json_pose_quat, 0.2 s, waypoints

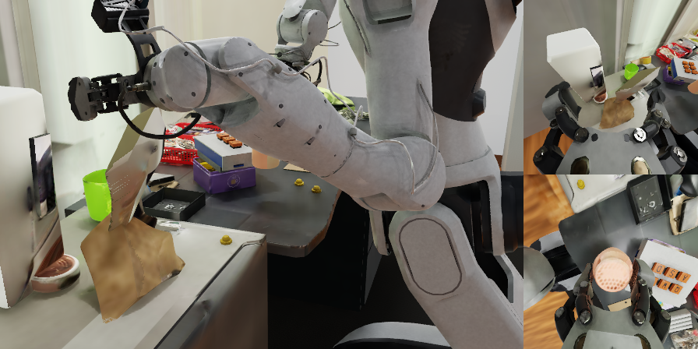R 313 -34 182, 17 47 -87, 94 -34 0, 67. L 361 445 356, 89 -39 -25, -40 -92 -1, 120. Camera -169 1136 543, 36 -86 -35, -92 -39 -1
{"right": {"position": [0.313, -0.034, 0.182], "rotation": [0.146, -0.791, -0.555, -0.213], "gripper": 0.067}, "left": {"position": [0.361, 0.445, 0.356], "rotation": [0.121, 0.773, -0.164, 0.600], "gripper": 0.120}}

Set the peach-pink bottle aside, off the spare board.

{"right": {"position": [0.314, -0.004, 0.161], "rotation": [0.153, -0.782, -0.568, -0.207], "gripper": 0.056}}
